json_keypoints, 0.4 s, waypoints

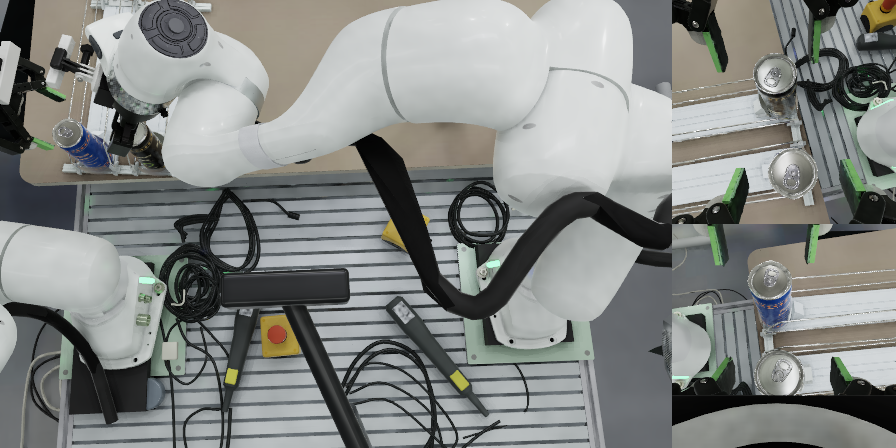R 234 299 185, 9 50 -86, 99 -17 0, 80. L 235 404 181, -9 -54 -83, -99 17 0, 80. Camera -142 -24 992, 23 -2 -97, -5 -100 1
{"right": {"points": [223.8, 238.2, 288.2, 185.1, 307.2, 185.2, 283.4, 290.1, 185.1]}, "left": {"points": [245.9, 469.7, 281.2, 186.0, 412.7, 180.9, 284.2, 396.1, 181.2]}}

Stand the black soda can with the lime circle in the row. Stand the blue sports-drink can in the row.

{"right": {"points": [221.1, 239.5, 225.9, 182.1, 308.5, 122.8, 280.8, 291.4, 122.6]}, "left": {"points": [246.2, 470.8, 213.1, 185.6, 414.0, 113.0, 284.3, 397.0, 113.0]}}
